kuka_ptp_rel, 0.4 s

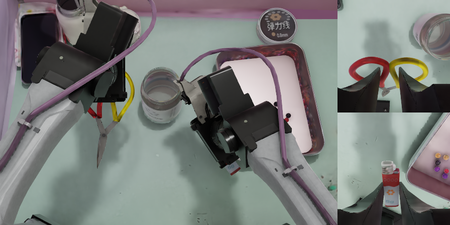R joints 27 73 52 -54 -4 -9, 193 -108 97, 19 17 -97, 61 -79 -2, 22. L joints -24 83 78 -63 -12 -24, 281 112 180, 42 5 -90, 5 -100 -3, 27. Camera -1 -12 954, 30 1 -95, 4 -100 0

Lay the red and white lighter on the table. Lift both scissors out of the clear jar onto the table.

R: PTP_REL {A1 7.55, A2 -5.50, A3 -5.34, A4 0.00, A5 1.87, A6 7.33}
R: GRIP(8.2)
L: PTP_REL {A1 5.08, A2 4.27, A3 -6.07, A4 1.03, A5 4.86, A6 5.29}
L: GRIP(0.0)
